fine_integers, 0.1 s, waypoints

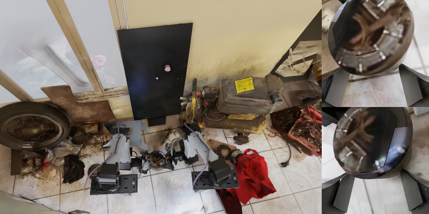R 179 -22 58, 1 90 -43, 91 -19 -38, 84. L 186 83 54, 11 -90 -42, -95 3 -31, 87. Camera -112 34 1413, 46 -3 -89, -4 -100 1
17871,-2178,5769,-17711,-11217,-7103,8383,18613,8308,5350,14015,-17747,12253,8700

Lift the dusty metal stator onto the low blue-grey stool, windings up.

18254,-2358,6181,-17541,-11123,-7394,8050,19058,6825,5896,13880,-17758,12350,8700
